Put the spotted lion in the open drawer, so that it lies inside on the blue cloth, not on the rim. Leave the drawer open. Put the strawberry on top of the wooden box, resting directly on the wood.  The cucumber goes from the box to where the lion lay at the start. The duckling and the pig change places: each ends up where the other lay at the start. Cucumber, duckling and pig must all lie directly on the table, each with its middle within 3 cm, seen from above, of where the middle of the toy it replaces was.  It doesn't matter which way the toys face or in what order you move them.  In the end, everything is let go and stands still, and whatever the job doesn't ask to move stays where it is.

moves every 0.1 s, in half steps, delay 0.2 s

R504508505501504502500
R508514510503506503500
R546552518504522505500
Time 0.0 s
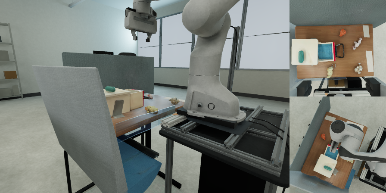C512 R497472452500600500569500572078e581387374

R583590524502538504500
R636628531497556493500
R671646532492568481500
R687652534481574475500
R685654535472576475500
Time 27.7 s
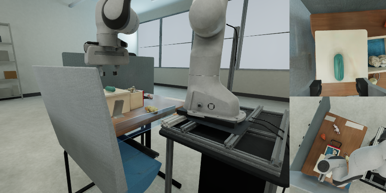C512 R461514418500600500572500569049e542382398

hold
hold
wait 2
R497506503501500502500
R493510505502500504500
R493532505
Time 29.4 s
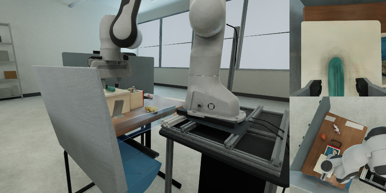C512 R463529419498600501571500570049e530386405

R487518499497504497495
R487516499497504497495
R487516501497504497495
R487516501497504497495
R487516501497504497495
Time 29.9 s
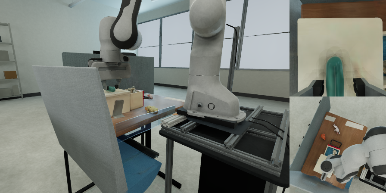C512 R463529419499600501571500570038e528387406

R487516501497504497495
R489512500498504496495
R494508500499504498495
R498504501499502498495
R503498501500500500495
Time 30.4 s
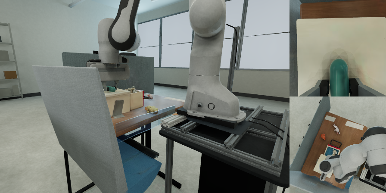C512 R461531418500600500572500569026e526388407

R504498500500500500495
R504498500500500500495
R504498500500500500495
R504490500500500500508
R504480500
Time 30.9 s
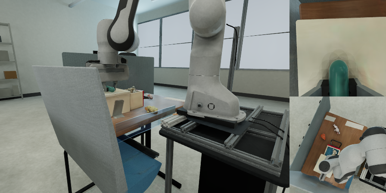C512 R460531419500600500573500569023e526388407

R504458500
R504436500
R503424501
R503418503
R505436502
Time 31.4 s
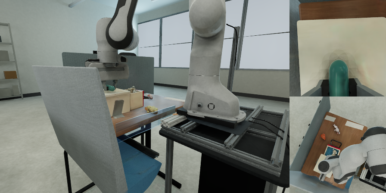C512 R460529418501600499573500568024e527388406

R509456501
R511474500
R514486498
R514490498
R513488499
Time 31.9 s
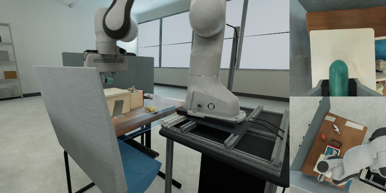C512 R459521419501600500573499568024e534385402

R511488500
R507488501
R504490500
R502494499
hold
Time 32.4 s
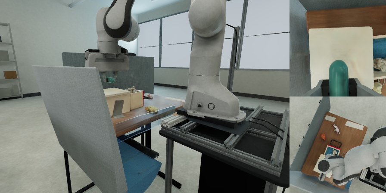C512 R461520419500600500573500569024e536384402

hold
R498504501
R498504501
R498504501
R498504501
R498504501
R498504501
R498504501
R498504501
R498504501
R498504501
R496504502
R496502502
R496502502
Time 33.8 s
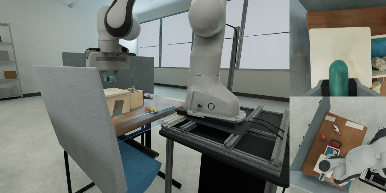C512 R461520419500600500573500569024e537384401

R494500502
R494500500
R494500502
R496500502
hold
hold
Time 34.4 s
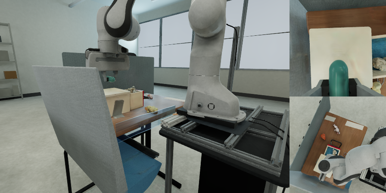C512 R461520419500600500573500569024e537384401

R513488501500500496500
R526476505500498494500
R564452524501500493500
R598426544
R636434568506500498500
R665452582509500501500
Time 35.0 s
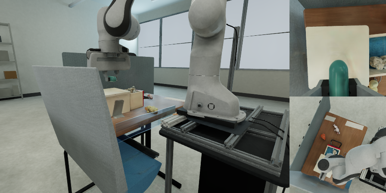C512 R464519420503600498572499569024e539383400

R692508579498502486500
R707558573486502471500
R696596578481500473500
R675616591480500482500
R666630594483500496500
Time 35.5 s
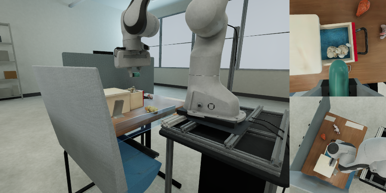C512 R496519437512599493573496568024e552382400

R668640594489498505500
R672632588500498511500
R671618581511498517500
R642594563520498518500
R613574549526500517500
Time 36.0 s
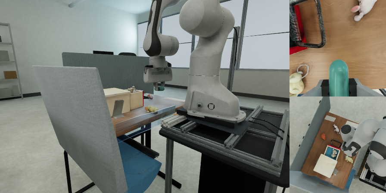C512 R525539455508599488573502568024e544386420

R564554526521500513500
R520542507514498507500
R488530496504496505500
R474522495502494504500
R474516495500494504500
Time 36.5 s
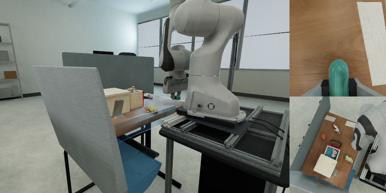C512 R546552463502600501574498567024e547399446

R479512496
R482510492499496503500
R482508492
R483506494499498503529
R481502495499498503529
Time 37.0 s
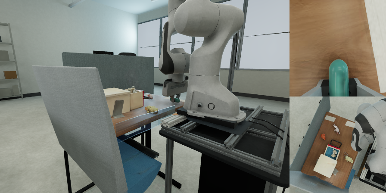C512 R545555463502600500573499568024e546402450

R481500497499498503519
R481500497
R481500497
R483500496
R488500496
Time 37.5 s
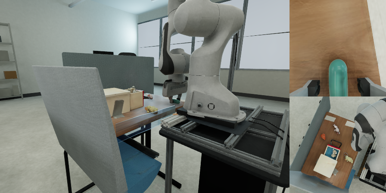C512 R545556462501600500573499569054e545403450

R492500497
R497500497
hold
hold
hold
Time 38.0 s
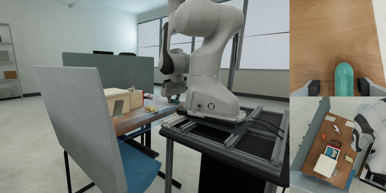C512 R543556462500600500573500569053e545403450

hold
R503492497
R503484492497500499500
R499458481484500493500
R492432471471500486500
R480402463462500476500
R466378460462502470500
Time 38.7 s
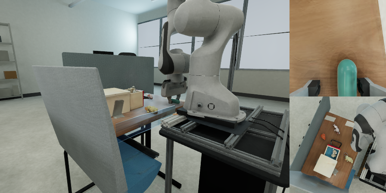C512 R543556459502600493573503569053e545401447

R447368444467502468508
R433372426471502466508
R423384395474500467506
R417396376476498469500
R406432365489494474500
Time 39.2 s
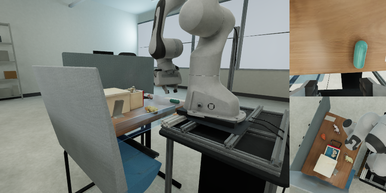C512 R537538450524592468574504567060e544387422

R396464361502492478500
R395514370520492490500
R404550381531492496500
R440558410526496500500
R473554433515500500500
